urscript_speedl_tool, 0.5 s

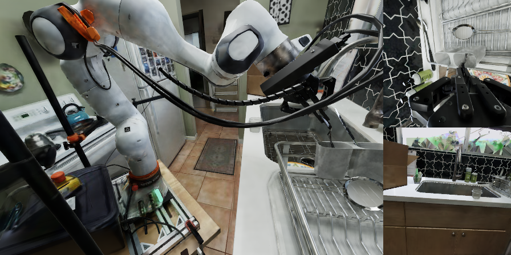R 320 191 370, 57 78 -26, -72 63 30, 8. Camera 410, -5 44 90, 99 13 0

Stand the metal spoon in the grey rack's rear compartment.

speedl(in_tool([0.010, -0.067, -0.063, -0.13, -0.11, -0.13]), a=5)
rq_move(255)
